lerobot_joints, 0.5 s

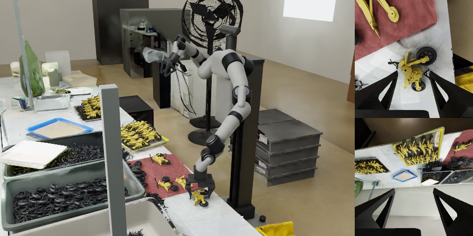R joints 48 77 111 -140 18 -67 -89, 283 -263 384, 59 -2 -81, 5 100 1, 89. L joints -27 57 -29 -51 -42 -40 -51, 386 513 20, 1 0 -100, -95 32 0, 74. Camera 932 1692 849, -33 -88 -34, -94 35 0
{"right_j1.pos": 47.9, "right_j2.pos": 76.5, "right_j3.pos": 110.6, "right_j4.pos": -140.4, "right_j5.pos": 18.1, "right_j6.pos": -66.5, "right_j7.pos": -88.9, "right_grip.pos": 99, "left_j1.pos": -27.2, "left_j2.pos": 56.6, "left_j3.pos": -28.7, "left_j4.pos": -50.7, "left_j5.pos": -42.1, "left_j6.pos": -39.8, "left_j7.pos": -51.5, "left_grip.pos": 82}

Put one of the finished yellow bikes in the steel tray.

{"right_j1.pos": 47.8, "right_j2.pos": 76.5, "right_j3.pos": 110.6, "right_j4.pos": -140.9, "right_j5.pos": 17.9, "right_j6.pos": -66.1, "right_j7.pos": -88.7, "right_grip.pos": 99, "left_j1.pos": -26.9, "left_j2.pos": 55.8, "left_j3.pos": -28.0, "left_j4.pos": -50.1, "left_j5.pos": -43.5, "left_j6.pos": -40.6, "left_j7.pos": -50.9, "left_grip.pos": 0}
